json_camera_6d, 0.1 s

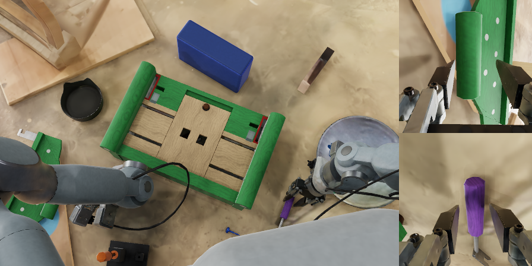R 264 200 1190, -34 46 82, 89 44 12, 35. L -380 183 1136, -75 19 63, -65 -40 -65, 45. Camera 1221, 0 -27 -96
{"right": {"position": [0.264, 0.200, 1.190], "rotation": [0.309, -0.774, 0.553, 0.890, 0.440, 0.119], "gripper": 0.035}, "left": {"position": [-0.380, 0.183, 1.136], "rotation": [-0.132, 0.894, -0.428, -0.647, -0.405, -0.646], "gripper": 0.045}}

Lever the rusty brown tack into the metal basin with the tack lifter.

{"right": {"position": [0.264, 0.202, 1.193], "rotation": [0.308, -0.774, 0.554, 0.891, 0.439, 0.118], "gripper": 0.034}, "left": {"position": [-0.379, 0.184, 1.135], "rotation": [-0.131, 0.894, -0.429, -0.651, -0.404, -0.643], "gripper": 0.046}}
